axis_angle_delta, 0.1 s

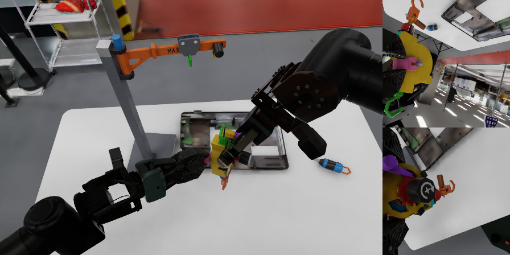R 464 -48 257, -6 51 -86, -83 45 33, 80. L 441 -4 277, 45 -87 -19, 36 -2 93, 16. Camera 144 -2 845, 56 5 -82, 1 -100 -5

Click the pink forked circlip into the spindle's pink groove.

right rotation: 0.81 -0.52 0.28 0.1; gripper: 3.8
left position: 0.0 0.0 0.0; rotation: -0.82 0.11 0.56 0.2; gripper: 0.0
